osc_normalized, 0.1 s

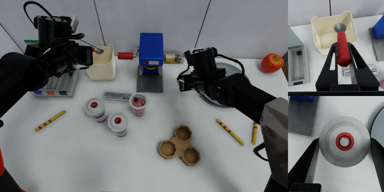R 447 -146 119, 67 13 -74, 20 -98 1, 69. L 471 199 225, 79 -15 -59, -16 -99 3, 15. Camera 56 0 656, 50 2 -86, 3 -100 0

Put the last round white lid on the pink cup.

[-0.035, 0.076, 0.018, 0.000, 0.000, 0.000, 0.40, 0.013, 0.002, -0.011, 0.007, -0.006, 0.002, 1.00]
